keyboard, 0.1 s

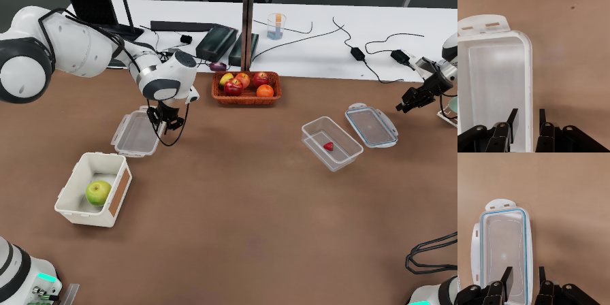R 670 775 848, -45 89 7, 88 43 19, 36. L -261 815 779, -36 93 7, 92 37 -12, 29. Camera 863, 0 78 63, 100 0 0

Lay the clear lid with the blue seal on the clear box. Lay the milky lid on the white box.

R> a3 f6 x1 L> x1
